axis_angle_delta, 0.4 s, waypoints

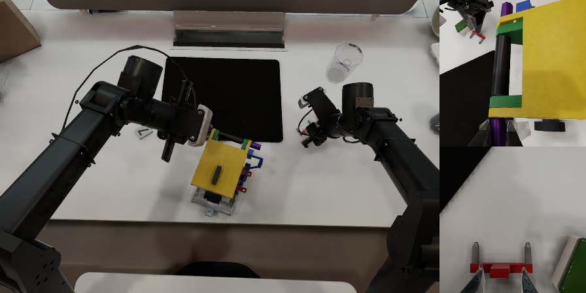R 484 -258 27, 35 26 -90, 60 -80 1, 29. L 400 37 178, 5 -75 -66, -90 25 -36, 12. Camera 143 -4 756, 35 1 -94, 4 -100 0

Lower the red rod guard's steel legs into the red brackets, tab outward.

right position: 0.4 0.4 -0.8; rotation: 0.09 -0.92 0.38 0.1; gripper: 2.7
left position: 0.0 0.0 0.0; rotation: -0.82 0.53 -0.20 0.1; gripper: 0.0
